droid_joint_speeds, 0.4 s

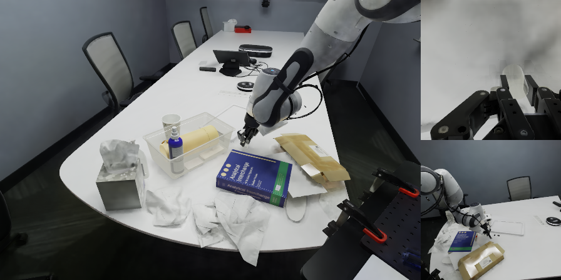R joints -10 61 3 -97 -10 172 0, 673 -63 29, 21 0 -98, 0 100 0, 26. Camera 133 578 614, 63 -52 -57, -62 -78 2

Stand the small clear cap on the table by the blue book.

[0.01, -0.38, 0.00, -0.38, 0.01, 0.00, 0.02, 1.00]
